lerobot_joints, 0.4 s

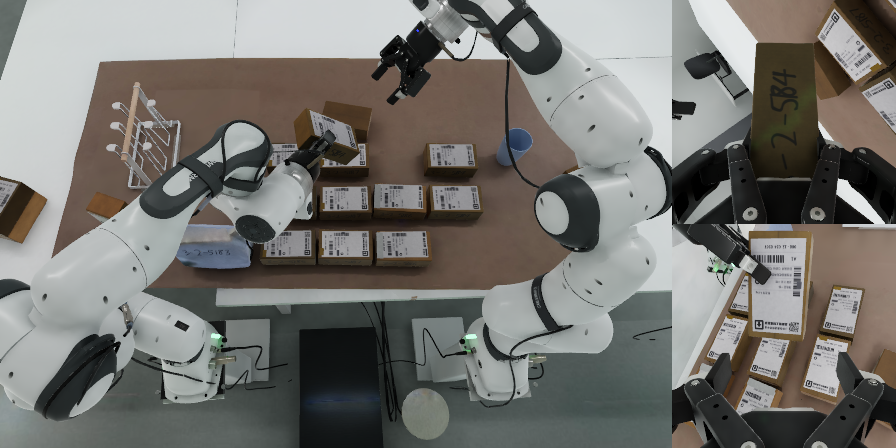R joints -17 10 32 -88 40 88 -88, 498 -89 350, -37 64 -67, 92 32 -21, 88. L joints -25 -30 -18 -146 89 171 16, 409 47 281, 83 -32 -47, -20 61 -76, 55. Camera -140 10 1135, 37 1 -93, -1 -100 -1
{"right_j1.pos": -16.8, "right_j2.pos": 10.4, "right_j3.pos": 32.3, "right_j4.pos": -88.2, "right_j5.pos": 40.1, "right_j6.pos": 88.2, "right_j7.pos": -87.6, "right_grip.pos": 100, "left_j1.pos": -24.8, "left_j2.pos": -29.6, "left_j3.pos": -18.3, "left_j4.pos": -146.2, "left_j5.pos": 88.8, "left_j6.pos": 170.9, "left_j7.pos": 15.5, "left_grip.pos": 62}

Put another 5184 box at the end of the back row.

{"right_j1.pos": -16.8, "right_j2.pos": 10.4, "right_j3.pos": 32.3, "right_j4.pos": -88.2, "right_j5.pos": 40.1, "right_j6.pos": 88.2, "right_j7.pos": -87.6, "right_grip.pos": 100, "left_j1.pos": -24.2, "left_j2.pos": -27.2, "left_j3.pos": -20.5, "left_j4.pos": -144.6, "left_j5.pos": 102.2, "left_j6.pos": 168.7, "left_j7.pos": 8.3, "left_grip.pos": 17}
